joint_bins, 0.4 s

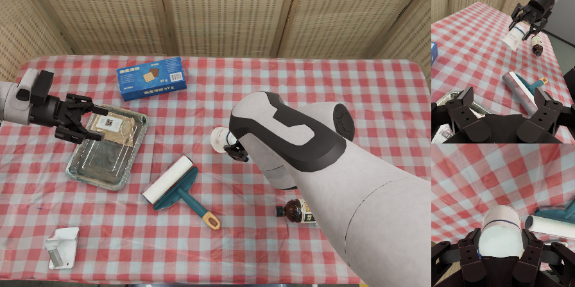R joints -4 14 21 -132 60 154 29, 545 -49 134, 20 52 -83, -92 38 2, 57. L joints 28 27 -3 -111 -53 97 72, 542 285 171, 2 -89 -47, -90 -21 38, 85. Camera 253 -19 860, 35 2 -94, 8 -100 1

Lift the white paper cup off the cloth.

114 121 128 117 202 85 56 171 128 96 125 81 89 134 102 255
